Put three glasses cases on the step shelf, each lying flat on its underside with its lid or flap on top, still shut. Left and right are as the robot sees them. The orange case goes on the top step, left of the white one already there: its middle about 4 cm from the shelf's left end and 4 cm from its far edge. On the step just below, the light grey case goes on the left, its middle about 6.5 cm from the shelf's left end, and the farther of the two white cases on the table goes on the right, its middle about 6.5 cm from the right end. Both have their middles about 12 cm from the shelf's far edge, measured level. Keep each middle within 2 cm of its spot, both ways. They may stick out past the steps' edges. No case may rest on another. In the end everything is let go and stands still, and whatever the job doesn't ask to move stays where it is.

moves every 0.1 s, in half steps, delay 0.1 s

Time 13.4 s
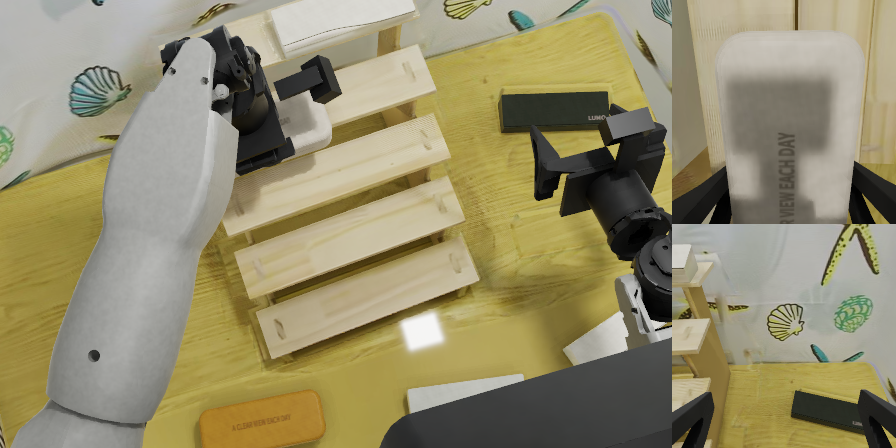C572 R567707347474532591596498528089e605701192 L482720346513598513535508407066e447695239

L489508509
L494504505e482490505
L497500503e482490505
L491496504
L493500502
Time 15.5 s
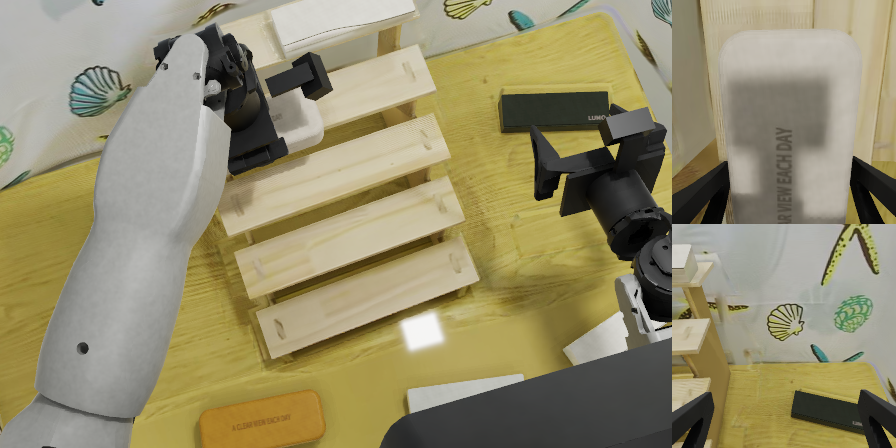C572 R567707347474532591596498528089e605701192 L480721347513598513536508407075e444694239

L501434498515478504500
L495452503529462506500e494510469
L500474487530458503500e538540440
L505496468527458500500
L515506463528456496500
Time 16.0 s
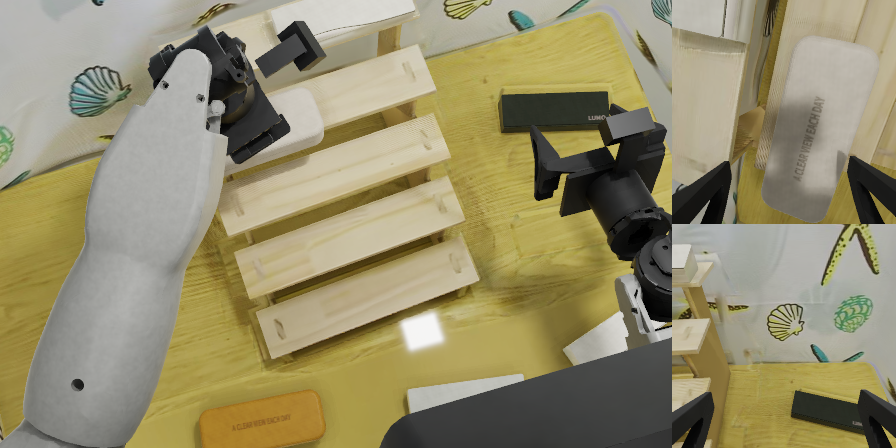C572 R567707347474532591596498528089e605701192 L476707348502594534557527423075e445695234

L530500461536452492500e724582396
L526500431536454490500e733568366
L517506399536454490500e734552335
L507532356526470495509e700534300
L498554320516484501509e672514269
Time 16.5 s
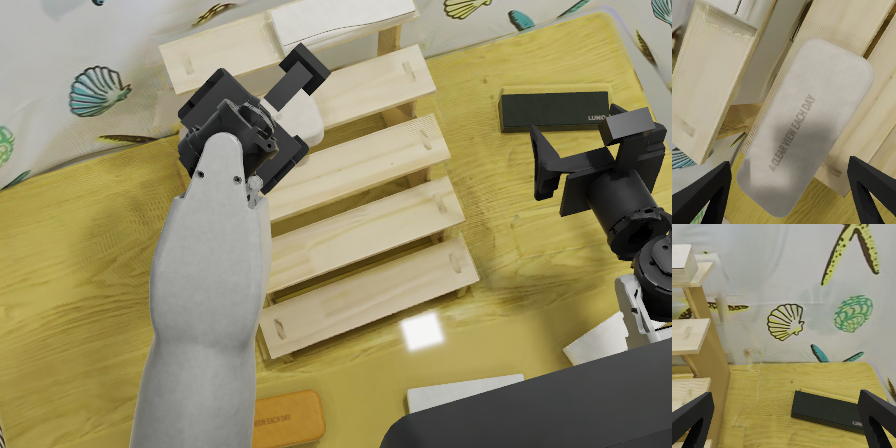C572 R567707347474532591596498528089e605701192 L480706342496586551573537443077e472707218

L497588297505504506511e641498252
L495614280495518509507e613482239
L497640268486534513500e571468235
L502660259478550512500e527454237
L504678251469566512500e485444244
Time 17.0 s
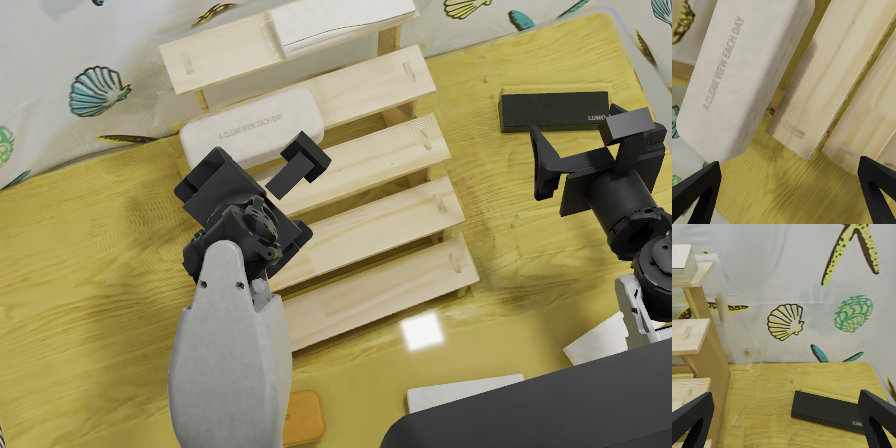C572 R567707347474532591596498528089e605701192 L479716323495585552570540441089e485709194

L505688245464578510500e448434258
L503692247460584507500e421426277
L504692251460586503500e406422302
L505674274463576498500e409424334
L503654303468564497500e420430368
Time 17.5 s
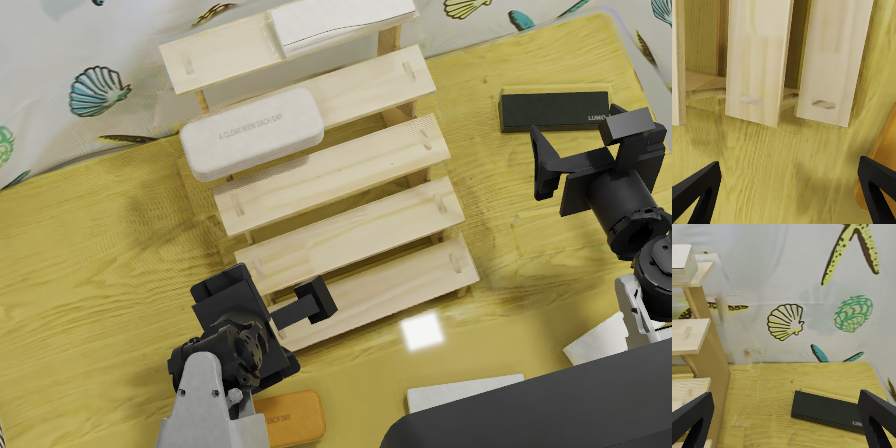C572 R567707347474532591596498528089e605701192 L480741292508592539542532415089e480703166

L498618349478540498500e447444403
L496574405488516499500e478462439
L500528463
hold
L501496504
